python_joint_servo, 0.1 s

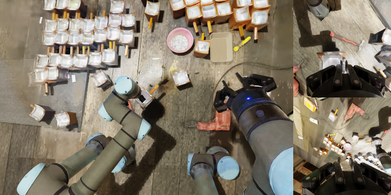R joints 91 -108 62 -80 -91 -31, 378 -172 689, 57 0 -82, -43 85 -31, 35. L joints 53 -102 115 -103 -91 9, 393 174 227, 0 0 -100, 71 71 0, 11. Camera 294 0 1180, 8 13 -99, 1 -99 -13
right.servo_j([1.581, -1.889, 1.089, -1.397, -1.583, -0.542])
right.gripper.move(0.035)
left.servo_j([0.928, -1.782, 2.000, -1.797, -1.583, 0.153])
left.gripper.move(0.011)

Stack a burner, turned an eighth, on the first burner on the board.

left.servo_j([1.142, -1.693, 1.878, -1.754, -1.588, 0.230])
left.gripper.move(0.000)
